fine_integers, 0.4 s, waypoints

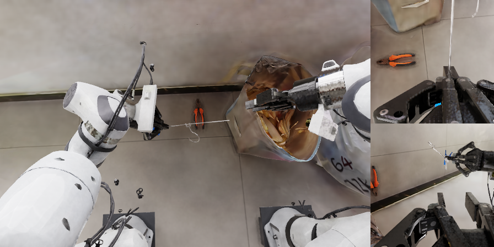R 372 -112 561, 6 73 -68, -3 69 73, 34. L 375 146 362, -7 -60 -79, -99 10 0, 3. Camera 172 82 1163, 25 -1 -97, -4 -100 0
37207,-11176,56066,-46,28253,12189,3361,37501,14626,36193,17378,-19255,5848,293

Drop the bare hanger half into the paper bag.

37364,-9643,55440,-51,28214,13137,3422,37273,14158,38400,18185,-18172,6695,49
